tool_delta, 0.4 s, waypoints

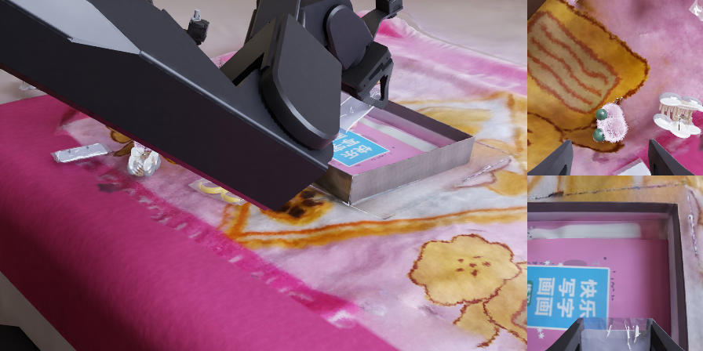R 142 372 984, 45 77 45, 62 8 -78, 41. L -162 403 1045, 18 98 -2, -8 -1 -100, 51. Camera 491, 0 45 89, 100 0 0

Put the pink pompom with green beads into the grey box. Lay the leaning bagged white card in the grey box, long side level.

R519482552504484506494 L488500509500499501501
